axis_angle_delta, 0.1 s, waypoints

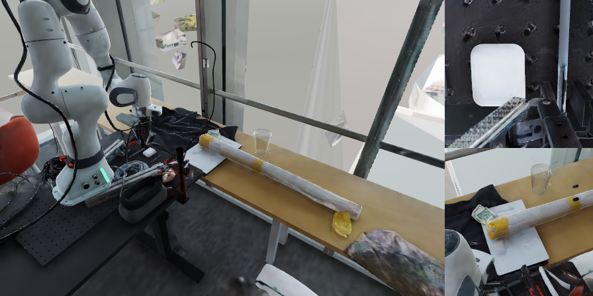R 283 50 134, -15 -1 -99, -2 100 -1, 20. Camera -316 -898 906, 63 49 -60, 61 -79 0

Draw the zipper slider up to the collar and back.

position: 2.8 0.1 2.7; rotation: 0.31 -0.95 0.00 0.6; gripper: 2.0
